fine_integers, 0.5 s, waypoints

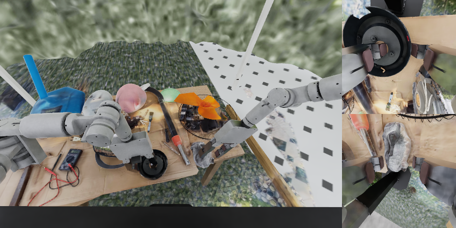R 421 -217 744, -6 37 -93, 14 -92 -37, 101. L 354 141 730, -5 -12 -99, -15 98 -11, 62. Base. Head 0 50. Camera 62 -2 1522, 64 0 -76, 0 -100 0
42124,-21651,74391,-27520,-2179,508,10100,35422,14061,72957,2263,-30714,1822,6233,0,0,0,7,8723

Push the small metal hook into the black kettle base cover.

42020,-21152,74353,-27522,-2166,514,10055,35335,14056,72617,2242,-30712,1813,6106,-1,2,-1,21,8737
